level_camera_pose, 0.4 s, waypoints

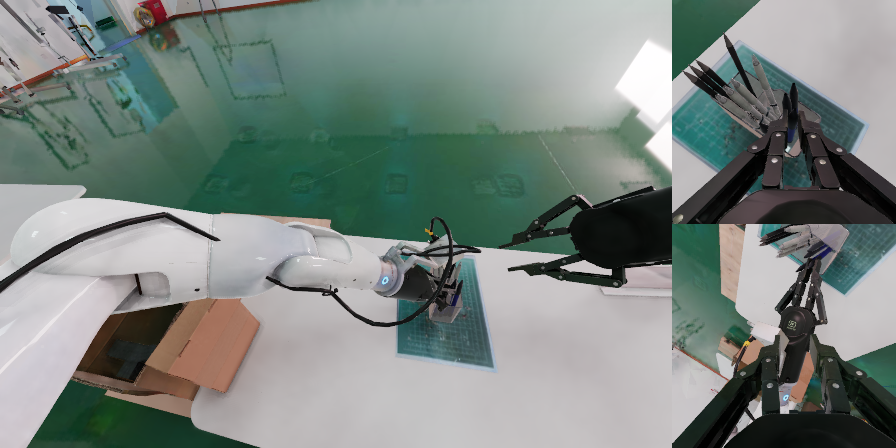R 235 370 225, -54 79 30, 17 45 -88, 31. L 190 576 270, 65 73 20, 39 -10 -91, 11. Camera 707, -9 75 65, 99 12 0
R559593306446579530517545412031 L548644318565573520539490409011

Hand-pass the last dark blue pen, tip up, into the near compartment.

R559593306446579530517545412032 L544639317563575517539488409032
